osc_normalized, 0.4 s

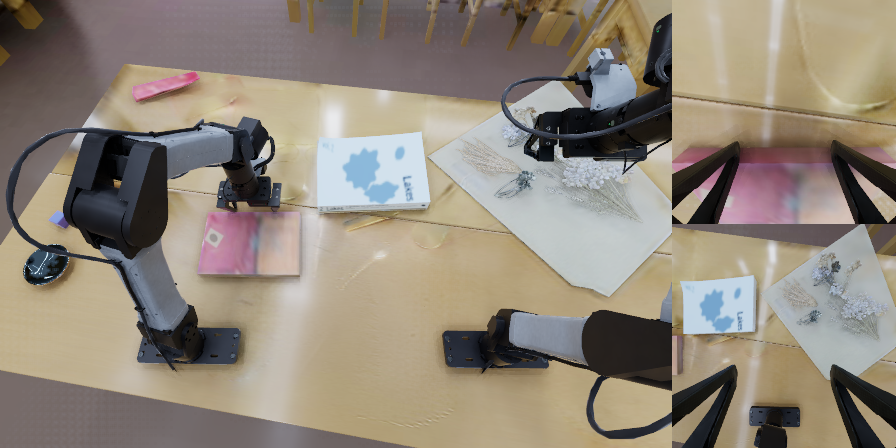R 271 -347 320, 47 2 -88, 2 -100 -2, 98. L 326 217 22, -1 1 -100, 1 -100 -1, 98. Camera -79 3 730, 46 1 -89, 1 -100 -1

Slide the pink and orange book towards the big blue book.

[0.000, 0.000, 0.000, 0.000, 0.000, 0.000, -1.00, 0.120, 0.017, 0.104, 0.004, -0.081, -0.064, -1.00]
